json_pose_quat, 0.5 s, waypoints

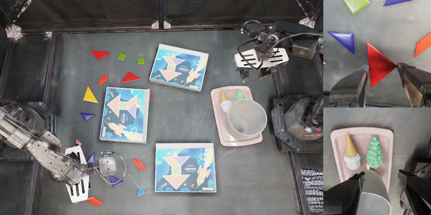R 127 -281 143, -2 -2 -100, 9 -100 2, 45. L -164 265 49, 2 4 -100, -98 -21 -2, 40. Camera -279 25 918, 37 -1 -93, -3 -100 0
{"right": {"position": [0.127, -0.281, 0.143], "rotation": [0.009, 0.999, 0.043, -0.012], "gripper": 0.045}, "left": {"position": [-0.164, 0.265, 0.049], "rotation": [0.021, -0.778, 0.628, 0.007], "gripper": 0.040}}

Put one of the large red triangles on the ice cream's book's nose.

{"right": {"rotation": [0.010, 0.999, 0.044, -0.012]}, "left": {"position": [-0.177, 0.056, 0.086], "rotation": [-0.038, -0.733, 0.677, 0.052], "gripper": 0.029}}
